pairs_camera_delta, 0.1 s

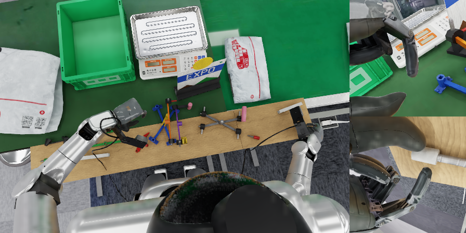R 607 42 1006, -2 2 100, 99 -16 3, 24, tips 66 140 103, 67 144 132, 26 100 80, 23 99 84, 8 124 87. L -144 12 901, 23 8 97, -73 67 12, 18, tips 38 -135 107, 22 -134 144, -11 -109 87, -17 -111 85, -26 -133 88. Camera 1008, 0 -22 -98

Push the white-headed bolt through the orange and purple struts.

R: position x=+0 y=+0 z=+5 rotation rx=+0.2 ry=+0.0 rz=+0.1 grip=-1 | L: position x=+0 y=+0 z=+0 rotation rx=+0.0 ry=+0.0 rz=+0.0 grip=+3 thumb thumb_x=+0 thumb_y=+0 thumb_z=+0 index index_x=+0 index_y=+1 index_z=+0 middle middle_x=+0 middle_y=+0 middle_z=+0
